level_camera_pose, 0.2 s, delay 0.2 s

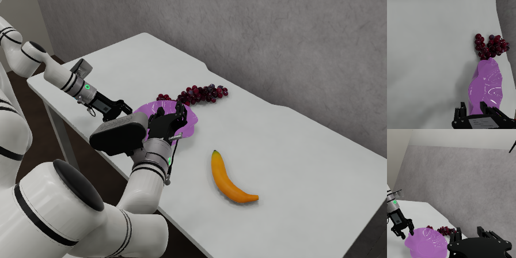R -51 454 567, 12 11 99, 91 -42 -6, 40. L -206 681 796, 67 74 8, 73 -68 8, 36. Camera 737, 0 67 74, 100 0 0
R487613392512511599591458494040 L448670449567574508573432508036

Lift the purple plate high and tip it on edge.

R487613392512511599591458494038 L451673449567574508573432508022
